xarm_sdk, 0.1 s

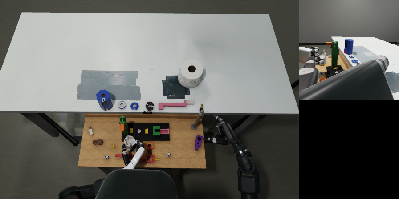R 422 -280 198, 30 95 2, 95 -30 8, 97, tips -13 46 193, -3 161 188, -19 101 133, -40 110 125, -61 122 120. L 368 73 43, 69 48 -54, 46 -87 -18, 57, tips 62 79 160, 54 168 157, 50 112 118, 72 114 107, 94 120 97. Camera 77 -37 1145, 44 2 -90, 5 -100 0
right.set_servo_cartesian([421.9, -279.8, 198.3, 73.3, -85.4, 179.2])
right.set_gripper_position(850)
right.move_thumb(-12.6, 46.4, 193.1)
right.move_index(-3.4, 160.9, 187.6)
right.move_middle(-18.6, 100.6, 133.4)
right.move_ring(-40.0, 109.8, 125.4)
right.move_little(-60.8, 122.2, 120.1)
left.set_servo_cartesian([367.7, 73.2, 43.1, -161.2, -55.0, 12.2])
left.set_gripper_position(485)
left.move_thumb(61.8, 78.5, 159.9)
left.move_index(54.3, 167.5, 157.1)
left.move_middle(50.3, 112.0, 117.9)
left.move_ring(71.7, 114.1, 106.9)
left.move_little(94.1, 119.6, 96.7)

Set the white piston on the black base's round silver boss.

right.set_servo_cartesian([421.9, -279.7, 198.3, 72.8, -85.3, 179.6])
left.set_servo_cartesian([389.1, 46.3, 48.2, -161.6, -56.1, 16.2])
left.set_gripper_position(309)
